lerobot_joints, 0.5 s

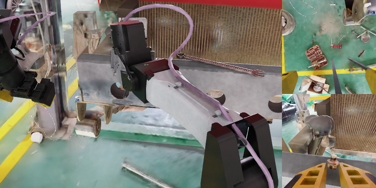R joints 44 87 89 -17 32 7, 387 25 1816, 96 19 -22, 20 -98 2, 17. L joints 12 78 97 -83 6 12, 278 270 1721, 45 -2 -89, -3 -100 1, 94. Camera -426 -185 2178, 85 21 -49, 23 -97 0
{"right_j1.pos": 44.1, "right_j2.pos": 86.7, "right_j3.pos": 88.5, "right_j4.pos": -16.7, "right_j5.pos": 32.0, "right_j6.pos": 6.6, "right_grip.pos": 18, "left_j1.pos": 12.2, "left_j2.pos": 77.9, "left_j3.pos": 97.4, "left_j4.pos": -83.4, "left_j5.pos": 6.5, "left_j6.pos": 12.2, "left_grip.pos": 100}

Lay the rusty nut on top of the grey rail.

{"right_j1.pos": 43.6, "right_j2.pos": 87.4, "right_j3.pos": 89.2, "right_j4.pos": -16.2, "right_j5.pos": 31.8, "right_j6.pos": 7.1, "right_grip.pos": 11, "left_j1.pos": 12.2, "left_j2.pos": 77.9, "left_j3.pos": 97.4, "left_j4.pos": -83.4, "left_j5.pos": 6.5, "left_j6.pos": 12.2, "left_grip.pos": 100}
